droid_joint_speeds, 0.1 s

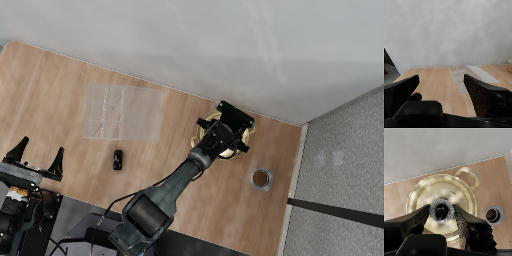R joints -26 111 -82 3 53 -11, 389 -325 88, 24 -6 -97, -23 -97 0, 53. L joints 1 1 1 -2 19 6, 178 161 159, 98 3 -20, 3 -100 -4, 100. Camera 221 -277 1121, 14 5 -99, 31 -95 0

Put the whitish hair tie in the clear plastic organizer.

[0.01, -0.08, -0.19, -0.03, 0.26, 0.07, 0.52, 0.00, 0.00, 0.00, 0.00, 0.00, 0.00, 0.00]
